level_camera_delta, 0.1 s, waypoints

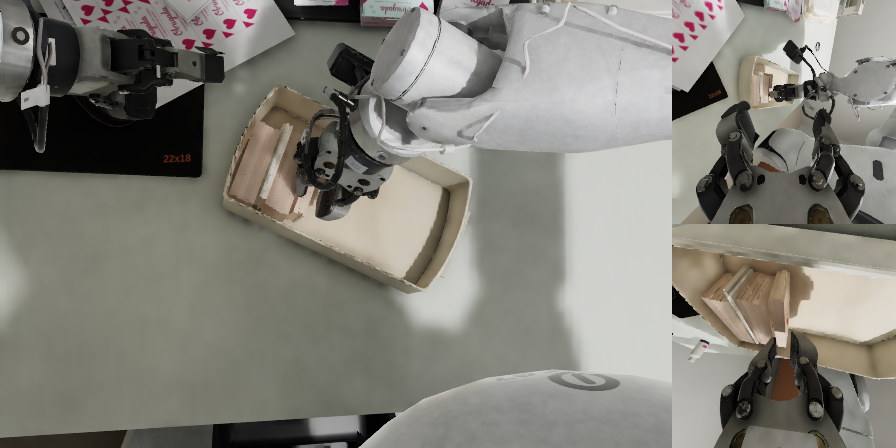R 138 812 189, -28 94 -19, 92 21 -33, 19. L -3 656 249, 80 58 14, 59 -81 -5, 79. Camera 876, 19 96 18, 98 -20 0

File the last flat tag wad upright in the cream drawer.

R492482504500501500499 L500500500500500500499
